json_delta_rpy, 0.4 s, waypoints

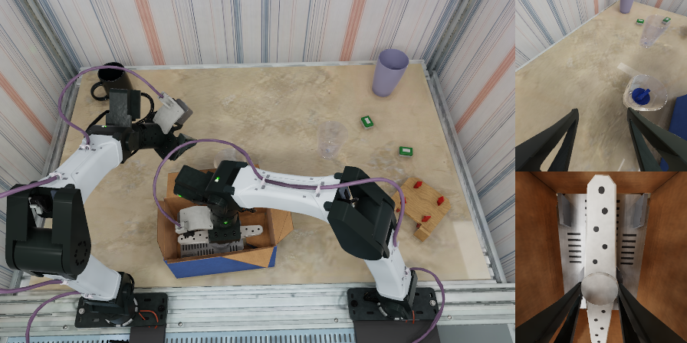R 156 81 79, -2 13 -99, 99 11 -1, 42. L 385 168 155, 48 -60 -64, -78 -63 0, 60. Camera -169 -2 936, 50 0 -87, -2 -100 -1

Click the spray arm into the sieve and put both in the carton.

{"right": {"position": {"x": 1.8, "y": 4.6, "z": -25.5}, "rotation": {"roll": 2.2, "pitch": -1.0, "yaw": 0.0}, "grip": 0.27}, "left": {"position": {"x": -0.1, "y": 0.2, "z": 0.0}}}
